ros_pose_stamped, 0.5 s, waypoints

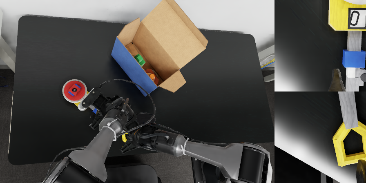R 159 11 63, 0 0 -100, 50 -87 0, 0. L 276 128 64, 18 19 -97, 71 -70 0, 49. Camera 163 197 850, 22 -27 -94, -12 -96 25
right_pose: {position: {x: 0.1585, y: 0.0114, z: 0.0629}, orientation: {x: -0.966, y: -0.260, z: 0.001, w: 0.001}}
right_gripper: {position: 0.0000}
left_pose: {position: {x: 0.2765, y: 0.1285, z: 0.0645}, orientation: {x: -0.915, y: -0.383, z: -0.119, w: 0.052}}
left_gripper: {position: 0.0489}

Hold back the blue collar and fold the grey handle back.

right_pose: {position: {x: 0.1638, y: 0.0139, z: 0.0337}, orientation: {x: -0.966, y: -0.260, z: 0.002, w: 0.000}}
left_pose: {position: {x: 0.2872, y: 0.1312, z: 0.0224}, orientation: {x: -0.914, y: -0.385, z: -0.119, w: 0.051}}
left_gripper: {position: 0.0495}
